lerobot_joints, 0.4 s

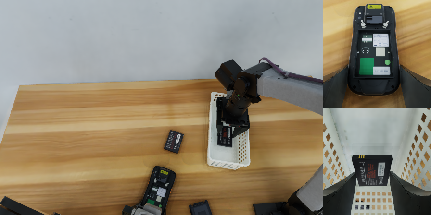R joints 25 104 71 -56 0 38, 259 -184 49, 1 1 -100, -22 -98 -1, 49. L joints -115 100 33 -26 -73 -94, 47 74 19, 87 -39 -30, -41 -91 2, 72. Camera -52 85 725, 52 -8 -85, -8 -100 4
{"right_j1.pos": 25.3, "right_j2.pos": 103.9, "right_j3.pos": 70.9, "right_j4.pos": -56.2, "right_j5.pos": 0.0, "right_j6.pos": 38.0, "right_grip.pos": 56, "left_j1.pos": -114.9, "left_j2.pos": 100.0, "left_j3.pos": 33.2, "left_j4.pos": -25.8, "left_j5.pos": -72.6, "left_j6.pos": -94.0, "left_grip.pos": 82}

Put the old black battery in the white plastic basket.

{"right_j1.pos": 25.3, "right_j2.pos": 106.8, "right_j3.pos": 69.7, "right_j4.pos": -53.9, "right_j5.pos": 0.0, "right_j6.pos": 38.1, "right_grip.pos": 9, "left_j1.pos": -114.5, "left_j2.pos": 99.9, "left_j3.pos": 32.6, "left_j4.pos": -26.7, "left_j5.pos": -71.7, "left_j6.pos": -94.4, "left_grip.pos": 35}
